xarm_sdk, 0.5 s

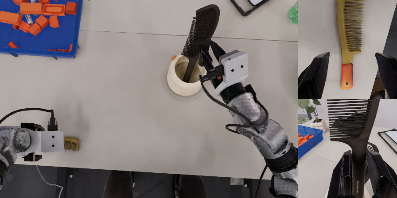R 396 -52 217, 86 48 -18, 48 -88 -4, 19. L 150 332 47, 0 -1 -100, -99 -12 0, 59. Camera 142 47 835, 20 2 -98, 11 -99 0
right.set_servo_cartesian([396.4, -52.4, 217.1, -166.5, -79.5, 15.5])
right.set_gripper_position(190)
left.set_servo_cartesian([150.0, 332.4, 47.3, -179.9, -0.5, -83.2])
left.set_gripper_position(596)

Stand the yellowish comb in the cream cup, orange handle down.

right.set_servo_cartesian([387.9, -54.7, 141.8, -166.8, -79.4, 15.8])
right.set_gripper_position(1)
left.set_servo_cartesian([149.9, 333.0, 37.5, -179.9, -0.7, -82.9])
left.set_gripper_position(608)
